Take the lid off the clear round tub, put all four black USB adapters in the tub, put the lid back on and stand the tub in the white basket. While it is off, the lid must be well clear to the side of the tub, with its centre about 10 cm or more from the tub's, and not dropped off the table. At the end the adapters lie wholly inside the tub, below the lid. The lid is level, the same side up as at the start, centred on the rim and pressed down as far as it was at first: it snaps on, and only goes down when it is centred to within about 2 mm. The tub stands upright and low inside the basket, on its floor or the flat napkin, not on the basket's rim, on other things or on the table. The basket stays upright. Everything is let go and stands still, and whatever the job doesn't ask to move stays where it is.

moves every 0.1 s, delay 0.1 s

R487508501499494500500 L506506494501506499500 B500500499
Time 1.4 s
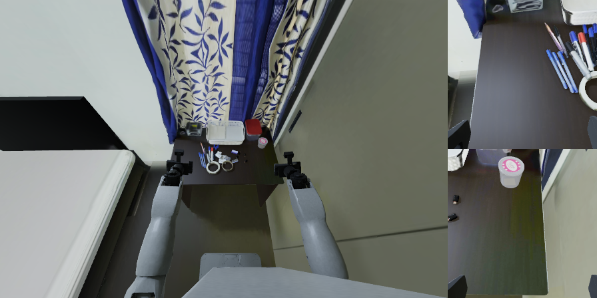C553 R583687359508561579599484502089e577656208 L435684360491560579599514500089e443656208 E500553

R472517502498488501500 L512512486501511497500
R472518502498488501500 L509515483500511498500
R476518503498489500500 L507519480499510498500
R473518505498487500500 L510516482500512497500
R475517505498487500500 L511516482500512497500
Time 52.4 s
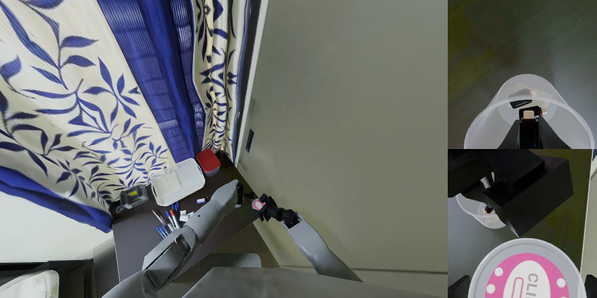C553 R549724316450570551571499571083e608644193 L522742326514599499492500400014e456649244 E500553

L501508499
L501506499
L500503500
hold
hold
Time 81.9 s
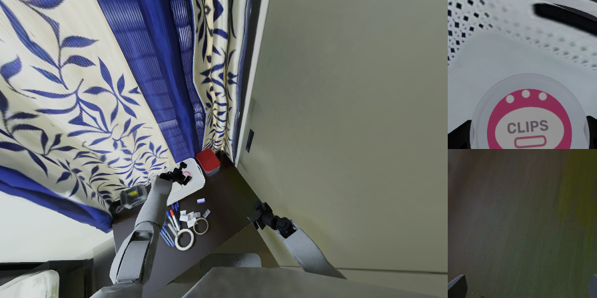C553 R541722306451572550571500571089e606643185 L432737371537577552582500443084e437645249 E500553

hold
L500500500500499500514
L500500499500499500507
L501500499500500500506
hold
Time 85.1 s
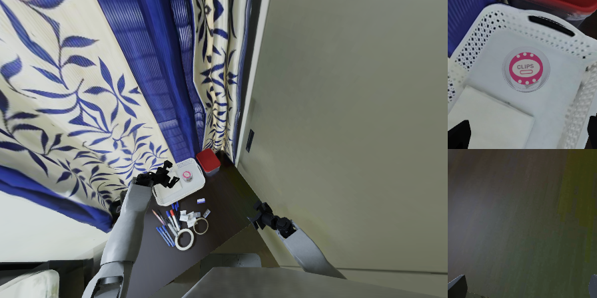C553 R541722306451572550571500571089e606643185 L421705354536577553582501443089e423647219 E500553

hold
hold
hold
hold
hold
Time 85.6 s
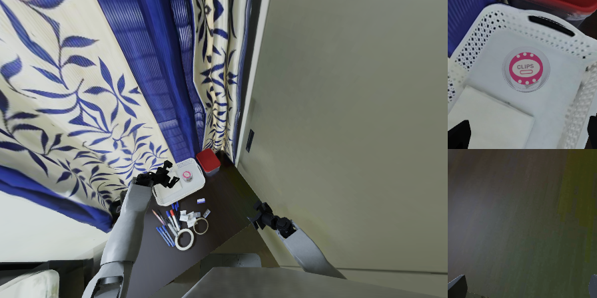C553 R541722306451572550571500571089e606643185 L421705354536577553582501443089e423647219 E500553

done
